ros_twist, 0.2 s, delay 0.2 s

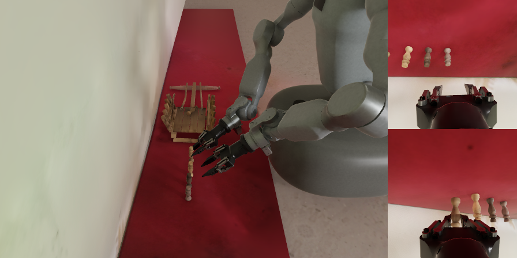R 524 41 66, 76 45 -48, -51 86 0, 20. L 472 245 162, 78 7 -62, -10 100 -1, 49. Camera 485 1060 920, 2 -81 -58, -100 -3 0

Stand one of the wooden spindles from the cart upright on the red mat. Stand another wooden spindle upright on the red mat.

right_twist: {linear: {x: 0.001, y: 0.006, z: -0.013}, angular: {x: 0.00, y: 0.00, z: 0.00}}
right_gripper: {position: 0.000}
left_twist: {linear: {x: -0.001, y: 0.014, z: 0.004}, angular: {x: 0.00, y: 0.00, z: 0.00}}
left_gripper: {position: 0.050}
